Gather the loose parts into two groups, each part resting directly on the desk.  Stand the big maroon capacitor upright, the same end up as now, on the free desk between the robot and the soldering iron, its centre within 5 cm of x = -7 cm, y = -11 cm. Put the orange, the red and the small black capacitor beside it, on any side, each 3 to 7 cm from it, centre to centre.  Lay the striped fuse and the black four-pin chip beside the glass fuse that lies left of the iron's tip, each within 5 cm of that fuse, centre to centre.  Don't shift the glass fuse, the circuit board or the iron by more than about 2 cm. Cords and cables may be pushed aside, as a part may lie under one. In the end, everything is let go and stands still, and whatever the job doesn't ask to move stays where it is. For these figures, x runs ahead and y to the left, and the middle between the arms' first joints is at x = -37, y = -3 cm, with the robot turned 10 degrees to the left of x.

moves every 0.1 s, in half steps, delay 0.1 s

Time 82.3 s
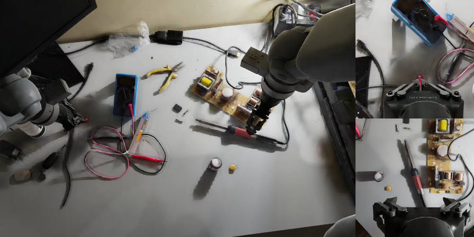C571 R548720325497600494555507584101e571564296 L427745334524595519551504414005e365623259

L555426492502492498495
L575450484502494498495e514448529
L574478482e525450544
L570494477500498502495
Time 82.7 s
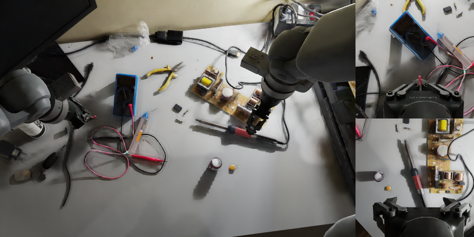C571 R548720325497600494555507584101e571564296 L439736331523595521556504417005e367617262

L569492483
L572494481502496500495
L570496481
L572498479502496500495
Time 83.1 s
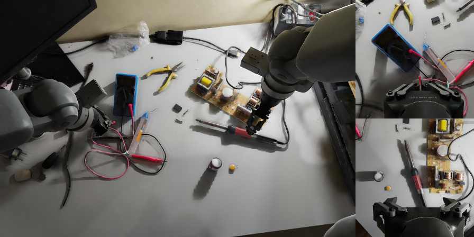C571 R548720325497600494555507584101e571564296 L453736327522595522559505419005e373615270

L574496480
L574496480500496498495e539492545
L572496481e544488548
L569496485502496500495
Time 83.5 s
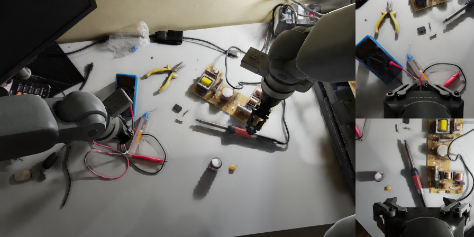C571 R548720325497600494555507584101e571564296 L468736322521595522562504422005e380616279

L569496483
L574496482502496498496
L573496484502494498496e562486549
L574496482e572478552
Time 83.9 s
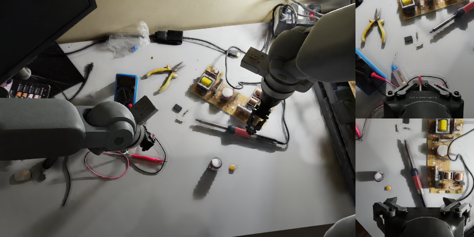C571 R548720325497600494555507584101e571564296 L482737317521595523565504424005e390617288

L567494487502496500496
L567498485502494500496
L571498485502494500496e571500538
L571502485e573502536
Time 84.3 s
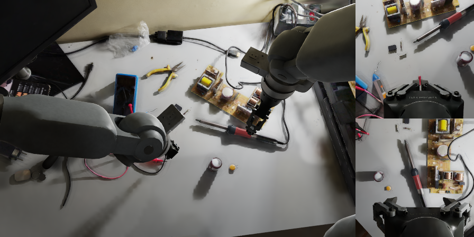C571 R548720325497600494555507584101e571564296 L496737312520595523568504426005e403617296

L565506493504496500496
L559510492502494498496
L538506497
L524514504502494500496
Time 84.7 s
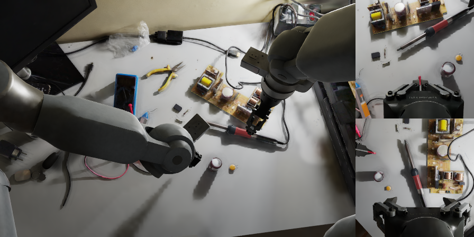C571 R548720325497600494555507584101e571564296 L507739309519595524569504427005e415620301

L517522507502494500496
L518524501
L512520507e502536498
L510516507502496500496e500538496
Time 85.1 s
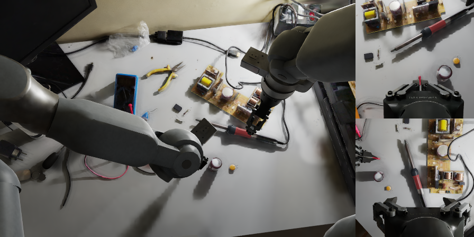C571 R548720325497600494555507584101e571564296 L510744308519595525570505429005e418624302

L506510506
L503506510
L503508510
L503510508
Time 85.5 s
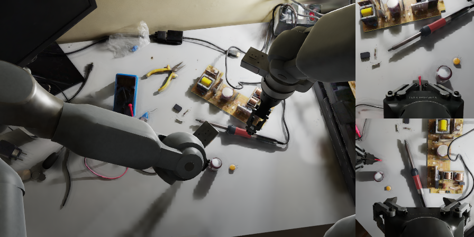C571 R548720325497600494555507584101e571564296 L511746308518595525571505430005e418629302

L504510506e494520496
L503510508e492522495
L499506508500496498514
L499500510500498500513
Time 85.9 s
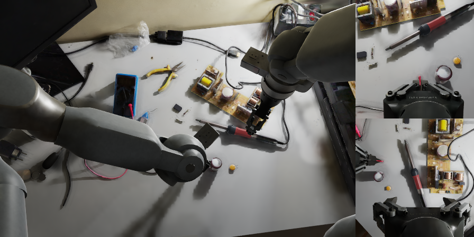C571 R548720325497600494555507584101e571564296 L512748308519595525571505430006e418632301

L497498510500498500511
L499496510
L501496510
L501496510
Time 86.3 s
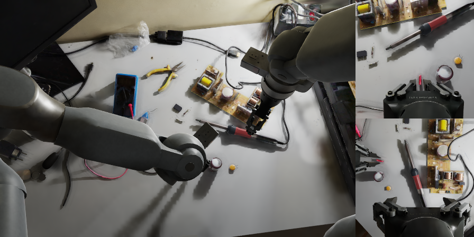C571 R548720325497600494555507584101e571564296 L511748308518595525571505430017e418632301

L501496508
L500498504
hold
hold
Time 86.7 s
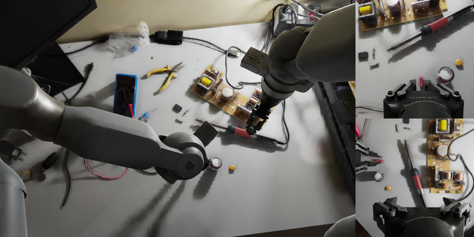C571 R548720325497600494555507584101e571564296 L511748309518595525572505430017e417631301

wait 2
L496478502502498500500
L494454502502494500500
L474438504502484498500
L452436504502474496500
L433462507502474498500e428500470
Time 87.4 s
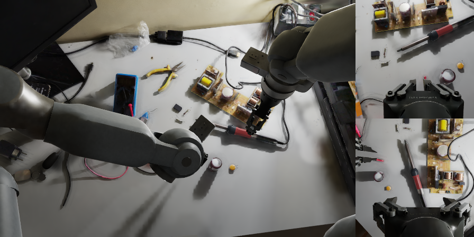C571 R548720325497600494555507584101e571564296 L505738311515594529580505440017e411628299

L434484503502480498500e430512467
L430498501500482498500
L460498499500492498500
L458500501500490500500
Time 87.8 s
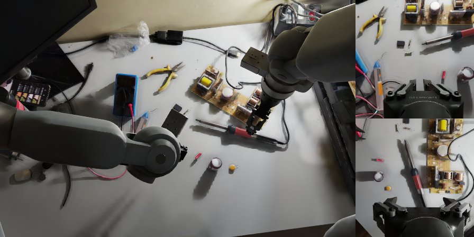C571 R548720325497600494555507584101e571564296 L492735313513594532587505451017e398628293

L444500504500484500500
L425502508500480500500e439512457
L458500503500490500500e460514471
L460500499500488498500
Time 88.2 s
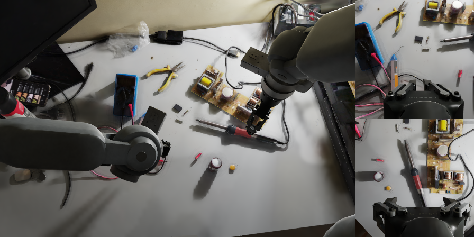C571 R548720325497600494555507584101e571564296 L481735315509594534592505461017e389628287

L446498504502484498500
L427502506502480500500
L460502501500490500500
L458500503500490498500e467510465
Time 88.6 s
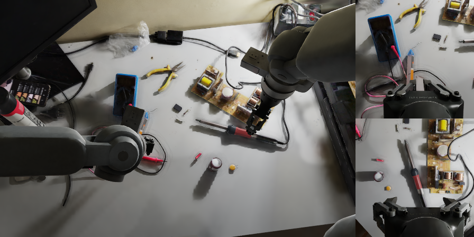C571 R548720325497600494555507584101e571564296 L470735317506593536596505471017e381628280

L443500506500484498500e458510453
L427504506500478500500
L462500501500488500500
L460500503500488498500
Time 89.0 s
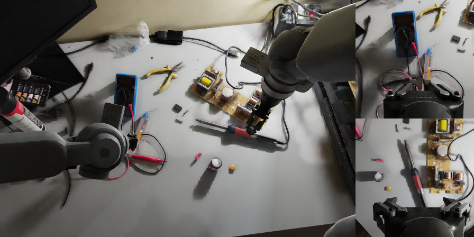C571 R548720325497600494555507584101e571564296 L459735319503593537598504483017e374629272

L443500506502484498500
L427500510502480500500
L460500501500490500500e479508464
L460500505500488498500e477510462
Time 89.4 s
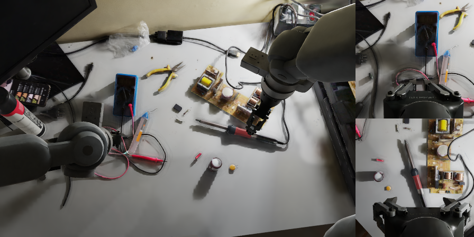C571 R548720325497600494555507584101e571564296 L448735321500592538600503493017e369628264

L443502506500484498500
L427502510502480498500
L457502507502488500500
L455502507500488500500
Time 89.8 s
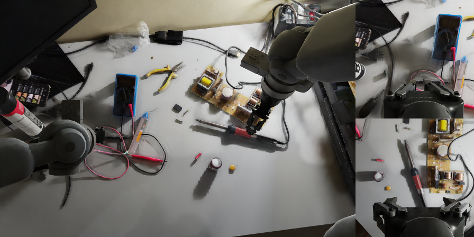C571 R548720325497600494555507584101e571564296 L437735323496592539600502504017e364628256

L443504508500484498500
L425504512502478500500e480504450
L455500509502486500500e488508471
L463510505500488500500
